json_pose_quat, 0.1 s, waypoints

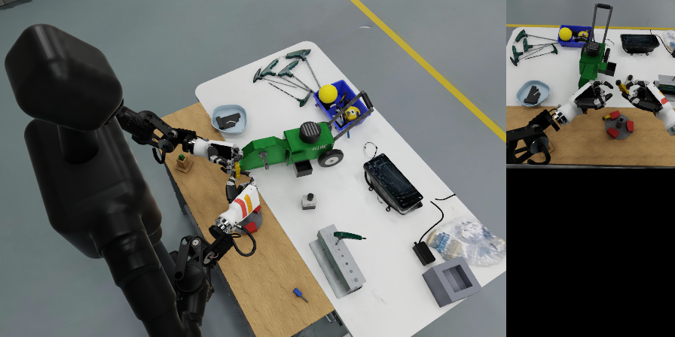R 329 -53 277, 26 95 19, 97 -25 -6, 11, tips -40 132 183, -45 168 202, -47 126 145, -65 132 133, -87 137 128. L 327 -18 277, -4 -79 62, 97 -18 -16, 22, tips 36 109 196, 39 167 208, 41 119 149, 61 124 139, 84 127 136. Camera 92 -569 1270, 24 44 -86, 87 -49 0
{"right": {"position": [0.329, -0.053, 0.277], "rotation": [0.487, -0.518, -0.369, -0.598], "gripper": 0.011, "thumb": [-0.040, 0.132, 0.183], "index": [-0.045, 0.168, 0.202], "middle": [-0.047, 0.126, 0.145], "ring": [-0.065, 0.132, 0.133], "little": [-0.087, 0.137, 0.128]}, "left": {"position": [0.327, -0.018, 0.277], "rotation": [0.546, 0.285, 0.332, -0.714], "gripper": 0.022, "thumb": [0.036, 0.109, 0.196], "index": [0.039, 0.167, 0.208], "middle": [0.041, 0.119, 0.149], "ring": [0.061, 0.124, 0.139], "little": [0.084, 0.127, 0.136]}}

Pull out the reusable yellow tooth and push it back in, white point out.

{"right": {"position": [0.355, -0.073, 0.286], "rotation": [0.490, -0.497, -0.387, -0.603], "gripper": 0.000}, "left": {"position": [0.331, -0.001, 0.265], "rotation": [0.548, 0.284, 0.334, -0.712], "gripper": 0.028, "thumb": [0.036, 0.110, 0.196], "index": [0.039, 0.166, 0.208]}}
